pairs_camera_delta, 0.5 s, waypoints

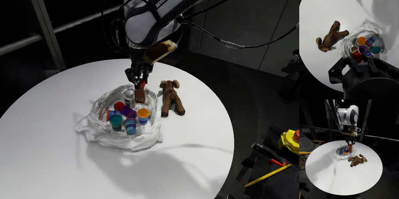R -33 -63 759, 0 76 65, -64 51 -58, 44. Camera 608, 0 -76 -65

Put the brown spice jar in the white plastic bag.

position x=+4 y=+41 z=+32 rotation rx=-0.2 ry=-0.2 rz=+0.1 grip=-41
